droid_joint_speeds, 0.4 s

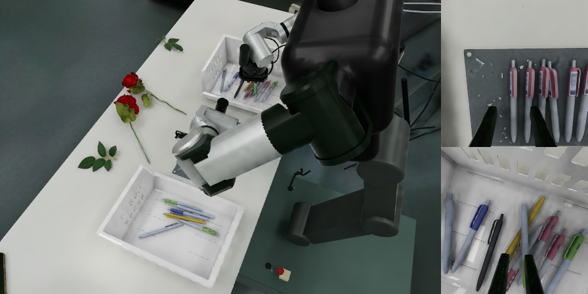R joints -21 -51 38 -100 -22 77 31, 249 -342 50, 9 -29 -95, -96 -27 -1, 18. L joints -65 33 -86 -87 36 62 4, 296 78 40, 20 0 -98, -3 -100 0, 44. Camera 38 609 1007, 19 -52 -84, -94 -35 0

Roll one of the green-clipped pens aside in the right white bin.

[0.03, -0.05, 0.06, -0.05, 0.07, -0.01, 0.03, 0.80, 0.00, 0.00, 0.00, 0.00, 0.00, 0.00, 0.00, 0.46]
